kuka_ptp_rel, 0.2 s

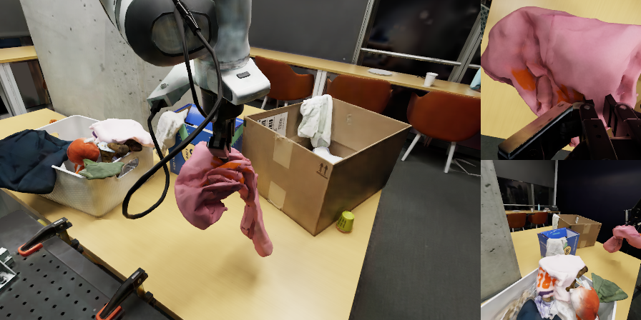R joints -16 8 -3 -126 11 143 39, 566 -171 323, 19 6 -98, 89 40 20, 15. Camera 169 -445 612, 73 43 -52, 54 -84 7

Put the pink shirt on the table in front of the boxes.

PTP_REL {A1 -1.55, A2 2.03, A3 -0.78, A4 2.44, A5 0.66, A6 -0.90, A7 -2.85}
GRIP(0.0)
